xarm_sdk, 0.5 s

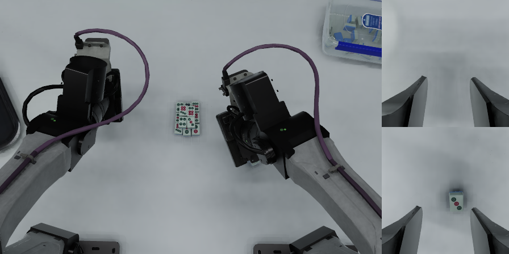R 217 -117 66, 37 17 -91, 41 -91 -1, 46. L 309 171 67, 69 0 -72, 0 -100 -1, 40. Camera -10 -15 860, 32 1 -95, 2 -100 -1
right.set_servo_cartesian([217.2, -116.6, 66.0, -179.6, -23.8, 24.1])
right.set_gripper_position(446)
left.set_servo_cartesian([308.6, 171.0, 66.8, -179.5, -43.6, -0.5])
left.set_gripper_position(393)

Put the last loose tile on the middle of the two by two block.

right.set_servo_cartesian([209.6, -130.6, 27.5, -179.4, -15.0, 29.0])
right.set_gripper_position(436)
left.set_servo_cartesian([308.6, 171.0, 66.8, -179.5, -43.6, -0.4])
left.set_gripper_position(394)
